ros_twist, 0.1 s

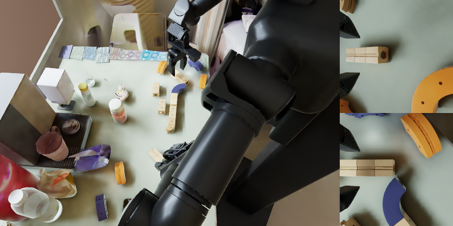R 407 -201 56, 0 0 -100, 24 97 0, 61. L 194 256 73, 45 -10 -89, 22 98 0, 61. Camera -10 539 986, 28 -45 -85, -85 -53 0

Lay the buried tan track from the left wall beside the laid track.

right_twist: {linear: {x: -0.002, y: 0.004, z: -0.077}, angular: {x: 0.00, y: 0.00, z: 0.00}}
right_gripper: {position: 0.062}
left_twist: {linear: {x: 0.000, y: 0.000, z: 0.000}, angular: {x: 0.00, y: 0.00, z: 0.00}}
left_gripper: {position: 0.062}
